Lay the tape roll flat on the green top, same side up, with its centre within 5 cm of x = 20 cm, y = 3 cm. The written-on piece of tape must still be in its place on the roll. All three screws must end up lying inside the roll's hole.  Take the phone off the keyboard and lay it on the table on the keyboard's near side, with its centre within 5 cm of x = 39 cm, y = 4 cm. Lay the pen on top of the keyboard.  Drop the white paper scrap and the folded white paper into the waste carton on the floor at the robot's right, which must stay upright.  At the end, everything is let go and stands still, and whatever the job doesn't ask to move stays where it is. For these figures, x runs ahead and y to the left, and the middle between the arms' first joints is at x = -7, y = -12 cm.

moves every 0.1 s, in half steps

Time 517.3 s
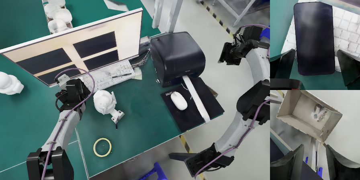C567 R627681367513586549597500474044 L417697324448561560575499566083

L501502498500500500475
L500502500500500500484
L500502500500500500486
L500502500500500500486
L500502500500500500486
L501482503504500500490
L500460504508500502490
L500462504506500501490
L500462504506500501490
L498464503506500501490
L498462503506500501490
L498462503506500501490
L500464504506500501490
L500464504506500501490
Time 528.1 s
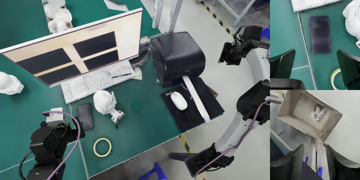C567 R627681367513586549597500474044 L431670278487558580599501516086

hold
hold
hold
hold
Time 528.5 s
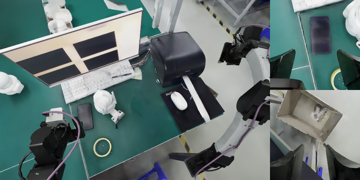C567 R627681367513586549597500474044 L431669278487558581599501516086

hold
hold
hold
hold
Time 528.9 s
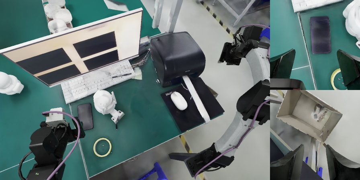C567 R627681367513586549597500474044 L431669278487558581599501516086

hold
hold
hold
hold
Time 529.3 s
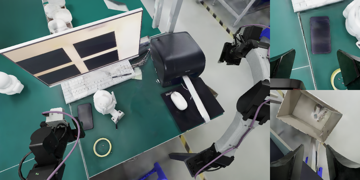C567 R627681367513586549597500474044 L431669278487558581599501516086

done
